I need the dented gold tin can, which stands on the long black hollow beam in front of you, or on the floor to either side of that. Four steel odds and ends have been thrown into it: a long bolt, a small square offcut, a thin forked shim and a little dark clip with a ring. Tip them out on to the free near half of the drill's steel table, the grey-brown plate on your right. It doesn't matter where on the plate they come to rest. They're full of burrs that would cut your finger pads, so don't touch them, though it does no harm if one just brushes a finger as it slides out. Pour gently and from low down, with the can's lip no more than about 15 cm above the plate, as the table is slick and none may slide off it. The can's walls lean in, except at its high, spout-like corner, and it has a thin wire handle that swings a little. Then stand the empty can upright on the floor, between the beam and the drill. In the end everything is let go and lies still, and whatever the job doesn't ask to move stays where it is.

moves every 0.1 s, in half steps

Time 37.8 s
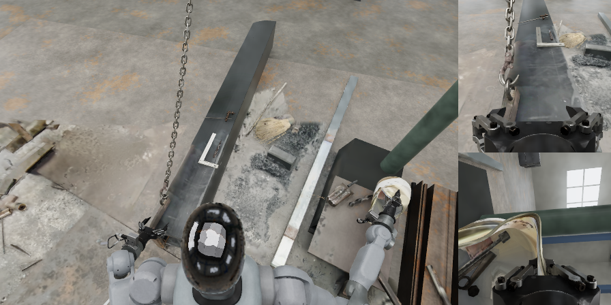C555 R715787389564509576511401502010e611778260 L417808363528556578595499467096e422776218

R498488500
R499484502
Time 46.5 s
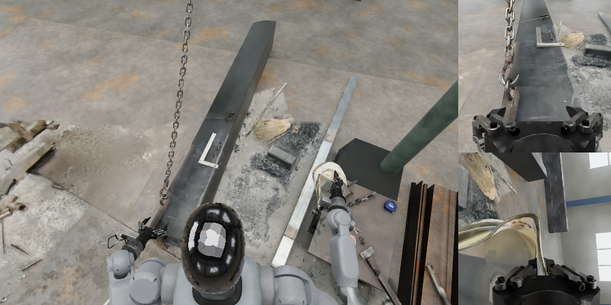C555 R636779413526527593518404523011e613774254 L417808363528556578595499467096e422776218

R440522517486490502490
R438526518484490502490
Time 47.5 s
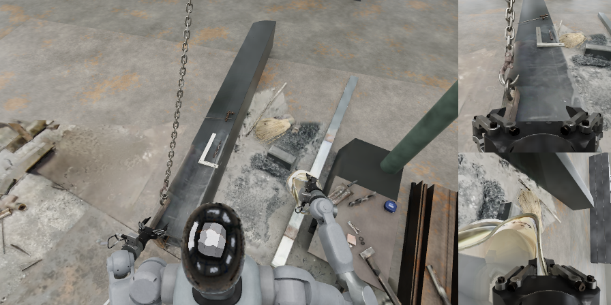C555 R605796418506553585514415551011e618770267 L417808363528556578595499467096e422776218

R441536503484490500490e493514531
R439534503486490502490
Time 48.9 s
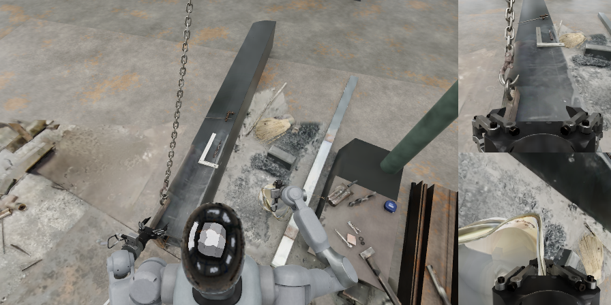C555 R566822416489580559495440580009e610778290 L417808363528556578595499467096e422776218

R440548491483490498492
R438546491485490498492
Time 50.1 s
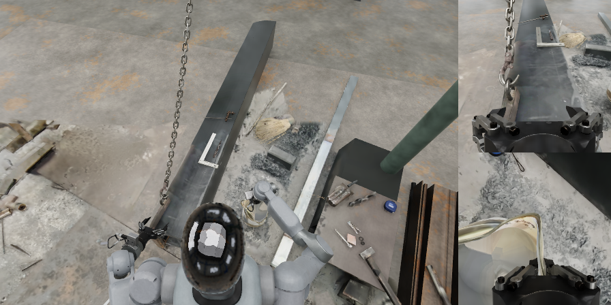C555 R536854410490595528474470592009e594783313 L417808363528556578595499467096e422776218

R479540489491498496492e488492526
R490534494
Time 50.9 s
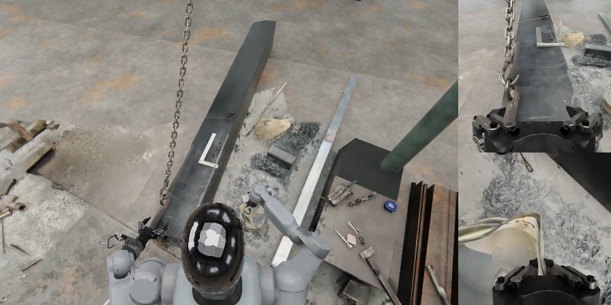C555 R533865409490596526471472592009e592783315 L417808363528556578595499467096e422776218

R503514495
R503514497
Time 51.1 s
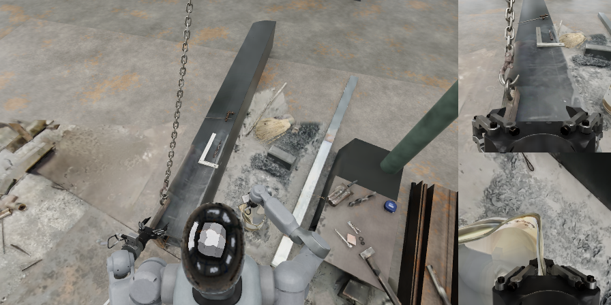C555 R534866409490596526471472592009e592783315 L417808363528556578595499467096e422776218

R499514496
R497514495
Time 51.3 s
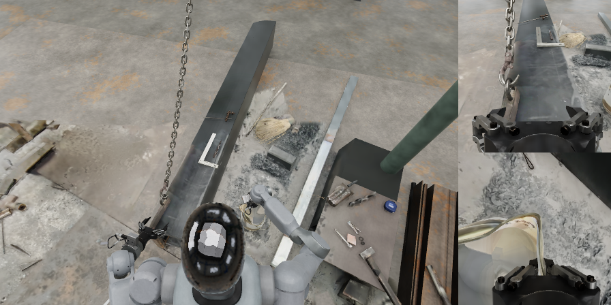C555 R534867409490596526471472592009e592783315 L417808363528556578595499467096e422776218

R496512493
R498510490
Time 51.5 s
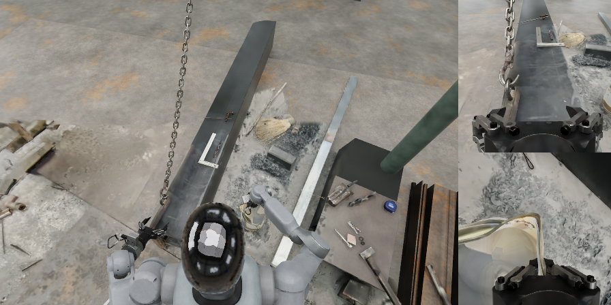C555 R534868409490596526471472592009e592783315 L417808363528556578595499467096e422776218

R498508490
R496506493
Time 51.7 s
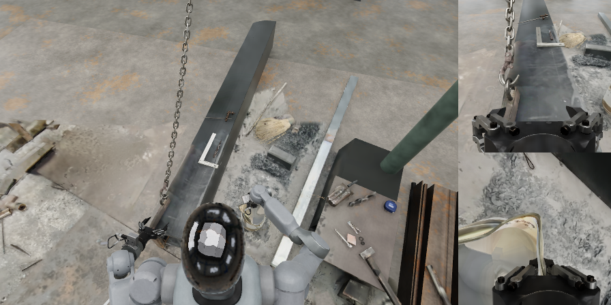C555 R534868409490596526471472592009e592783315 L417808363528556578595499467096e422776218

R496506493
R496506493
R499504494
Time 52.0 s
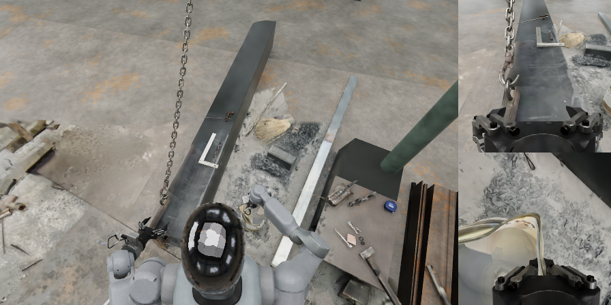C555 R534868409490596526471472592009e592783315 L417808363528556578595499467096e422776218

R499502496
hold
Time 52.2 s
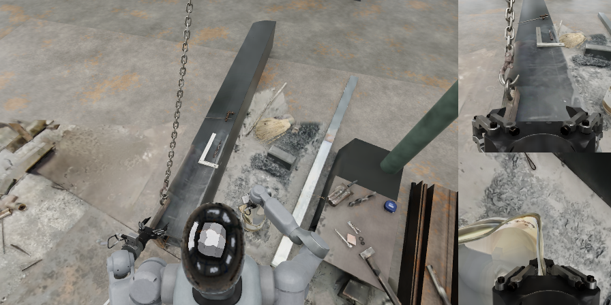C555 R534868408490596525471473592009e592783315 L417808363528556578595499467096e422776218

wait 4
R500506500
R500510500
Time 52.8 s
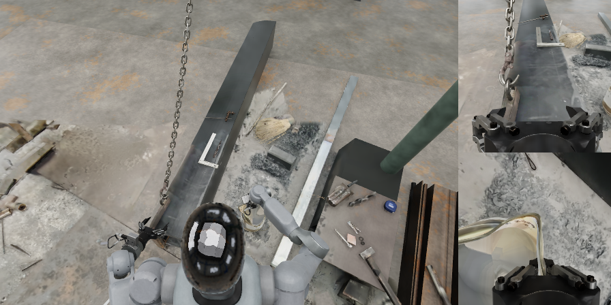C555 R534869408490596525471473592009e591784315 L417808363528556578595499467096e422776218

R500512500
R500508500
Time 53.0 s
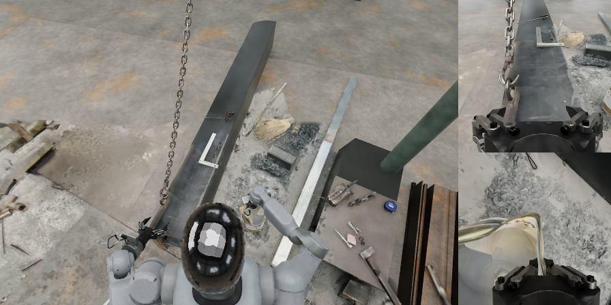C555 R534870408491596525471473592009e591784315 L417808363528556578595499467096e422776218

R500508500
R498508500
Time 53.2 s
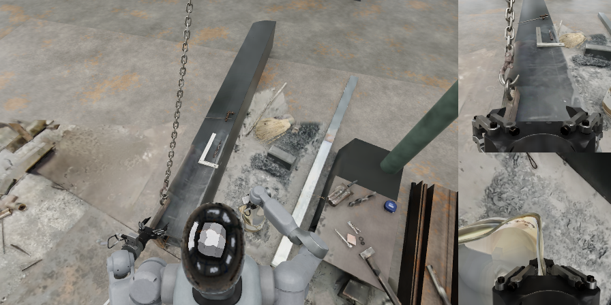C555 R534871408491596525471473592009e591784315 L417808363528556578595499467096e422776218

R498510500
R498508500
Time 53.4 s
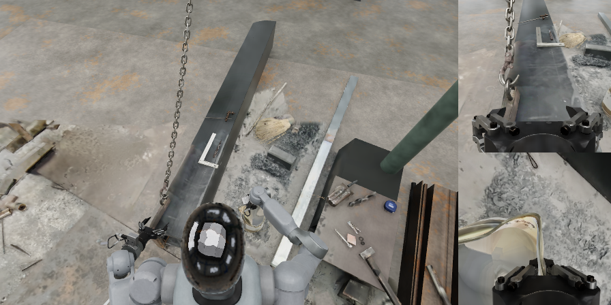C555 R534872408490596525471473592009e591784315 L417808363528556578595499467096e422776218

R500510500
R501514498
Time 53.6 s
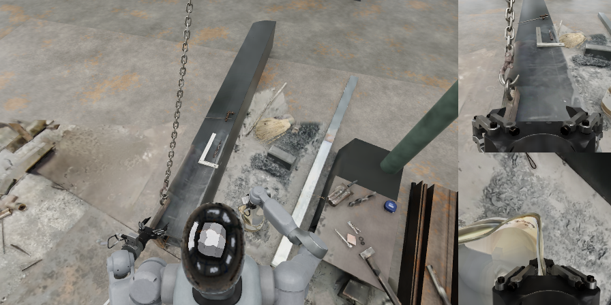C555 R533872409490596526471473592009e590784315 L417808363528556578595499467096e422776218

R500500500
R500500500500500500492
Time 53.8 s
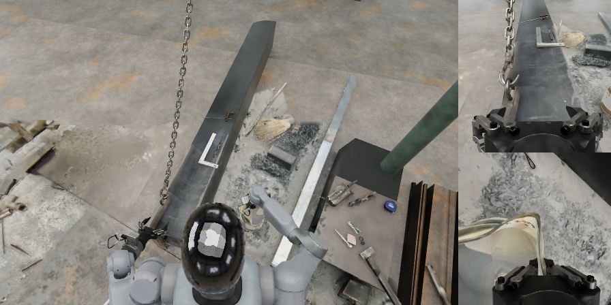C555 R533872409490596526471472592009e590784315 L417808363528556578595499467096e422776218

hold
hold
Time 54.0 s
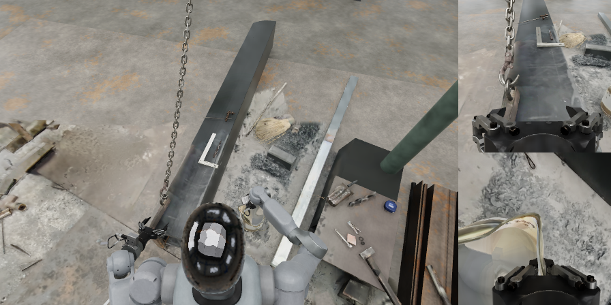C555 R533872409490596526471472592009e590784315 L417808363528556578595499467096e422776218

R502502500500500500540
R502502500500500500540
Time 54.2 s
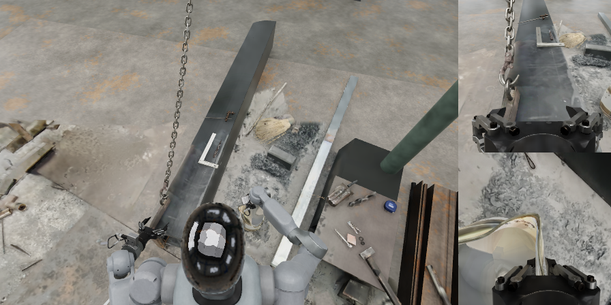C555 R533871409490596526471472592025e590784315 L417808363528556578595499467096e422776218

R502502500500500500532
R501502498500500500512
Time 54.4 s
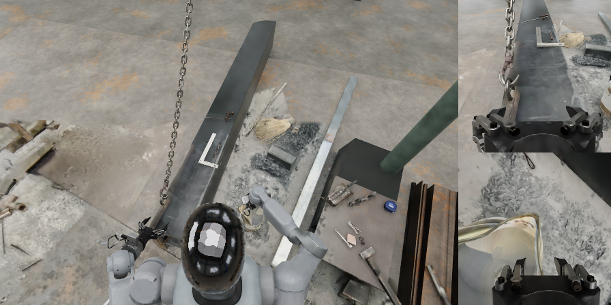C555 R533871410490596526471472592046e590784315 L417808363528556578595499467096e422776218

hold
R501502498
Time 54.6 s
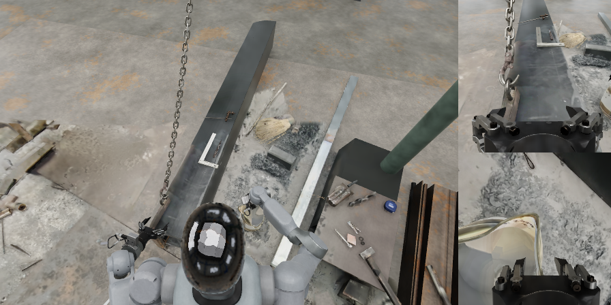C555 R533871410490596527471472592047e590784315 L417808363528556578595499467096e422776218

R501504498
hold
R502484493
R503466489
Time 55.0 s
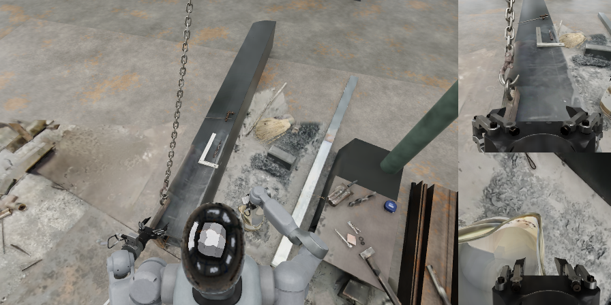C555 R534870408490596526471472592047e591784315 L417808363528556578595499467096e422776218

R506436484
R510414481
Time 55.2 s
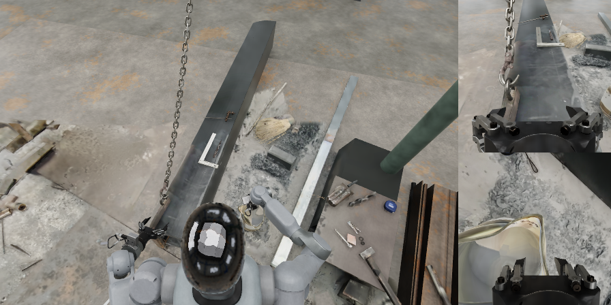C555 R534864406490596525472473592047e594782314 L417808363528556578595499467096e422776218

R510394483502500500525
R512386481502500500525
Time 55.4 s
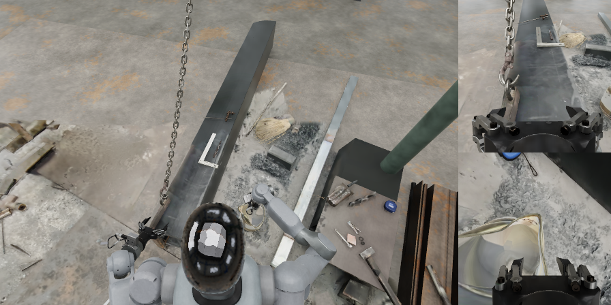C555 R535853403490596525472473592061e598779313 L417808363528556578595499467096e422776218

R509384479502498501540
R513386478502500501528
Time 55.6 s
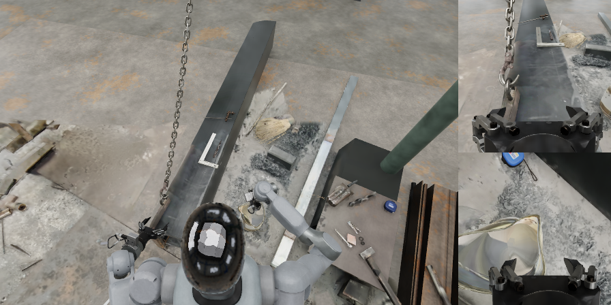C555 R536842400490596525472473592085e602776313 L417808363528556578595499467096e422776218

R508430490504500499518e532462504
R502472501504500499505e518476506
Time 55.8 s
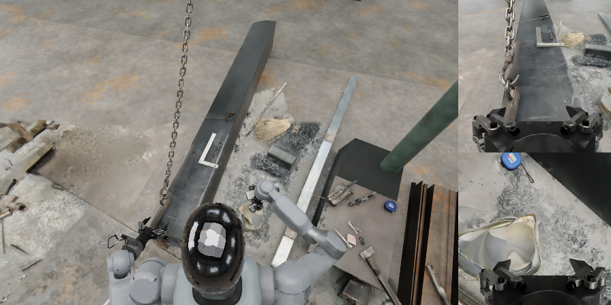C555 R537836400490596526472472592096e605773314 L417808363528556578595499467096e422776218

R501500498
hold
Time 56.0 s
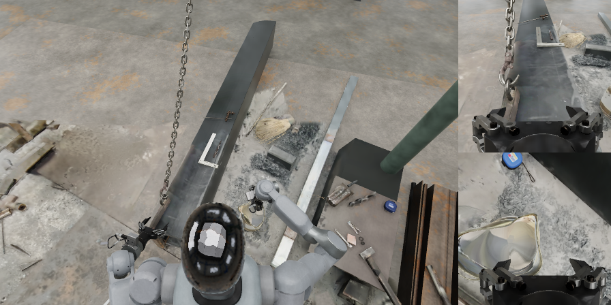C555 R537836400490596526472472592096e605772314 L417808363528556578595499467096e422776218

hold
hold
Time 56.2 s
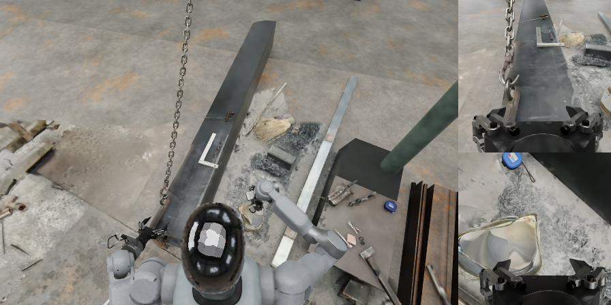C555 R537836400490596526472472592096e605772314 L417808363528556578595499467096e422776218

hold
hold
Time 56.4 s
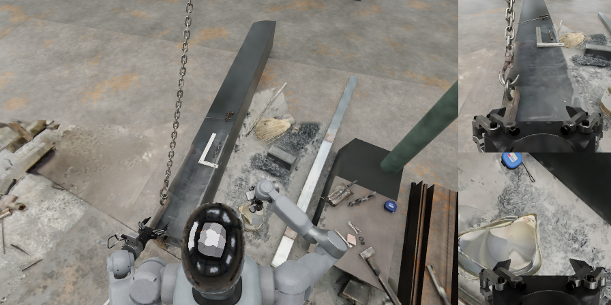C555 R537836400490596526472472592096e605772314 L417808363528556578595499467096e422776218

hold
hold
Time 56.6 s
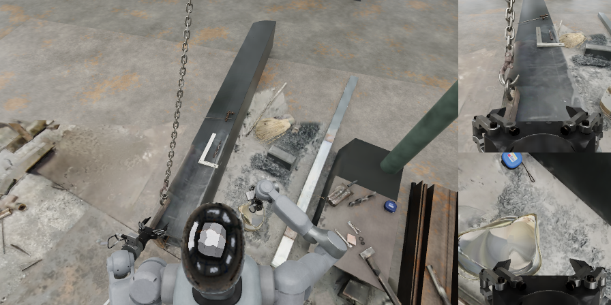C555 R537836400490596526472472592096e605772314 L417808363528556578595499467096e422776218

hold
hold
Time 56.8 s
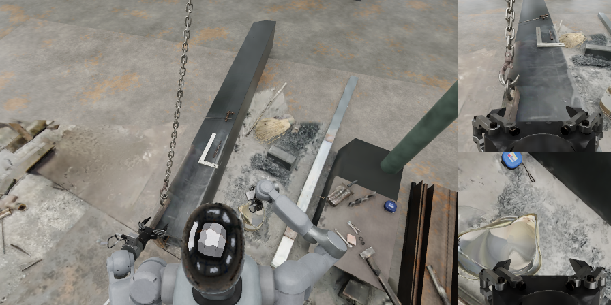C555 R537836400490596526472472592096e605772314 L417808363528556578595499467096e422776218

hold
hold
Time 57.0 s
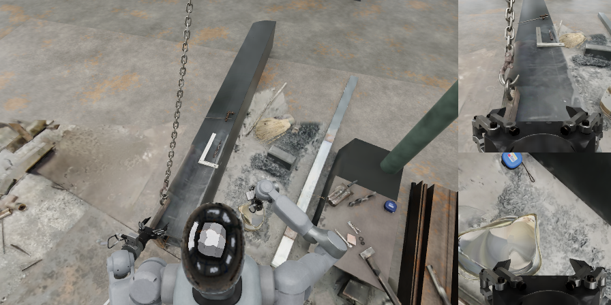C555 R537836400490596526472472592096e605772314 L417808363528556578595499467096e422776218

done
